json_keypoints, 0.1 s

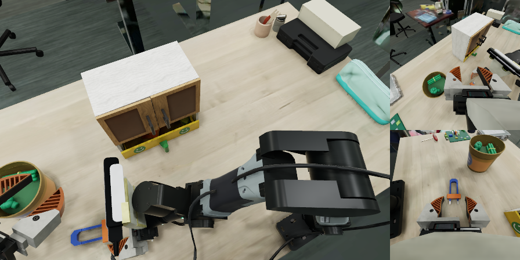R 212 202 29, 22 81 -53, 96 -26 0, 76. L 290 261 215, 56 -65 -51, -76 -65 -1, 61. Camera 66 58 659, 41 -21 -89, -46 -89 0
{"right": {"points": [185.5, 104.6, 93.5, 166.0, 215.0, 29.2, 258.7, 189.8, 29.5]}, "left": {"points": [222.1, 339.1, 275.4, 258.8, 234.2, 214.5, 320.6, 287.1, 215.0]}}

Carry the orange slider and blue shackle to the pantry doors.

{"right": {"points": [186.2, 106.6, 92.5, 165.9, 217.1, 28.2, 259.9, 191.7, 28.5]}, "left": {"points": [222.0, 339.1, 275.3, 258.8, 234.1, 214.6, 320.6, 287.1, 215.1]}}
